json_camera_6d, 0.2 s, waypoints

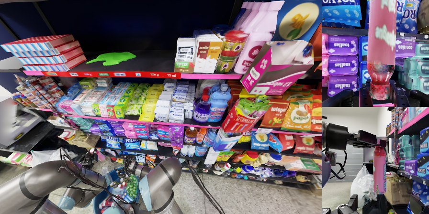R -341 446 834, -95 -16 26, 30 -69 66, 87. L -513 329 793, -4 -64 77, -100 8 2, 33. Camera 1773, -8 -71 -70
{"right": {"position": [-0.341, 0.446, 0.834], "rotation": [-0.074, -0.709, -0.702, 0.295, -0.688, 0.663], "gripper": 0.087}, "left": {"position": [-0.513, 0.329, 0.793], "rotation": [0.081, 0.767, 0.636, -0.996, 0.085, 0.024], "gripper": 0.033}}

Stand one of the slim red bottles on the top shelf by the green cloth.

{"right": {"position": [-0.341, 0.446, 0.834], "rotation": [-0.074, -0.709, -0.702, 0.295, -0.688, 0.663], "gripper": 0.088}, "left": {"position": [-0.536, 0.295, 0.800], "rotation": [0.079, 0.766, 0.638, -0.996, 0.084, 0.023], "gripper": 0.000}}
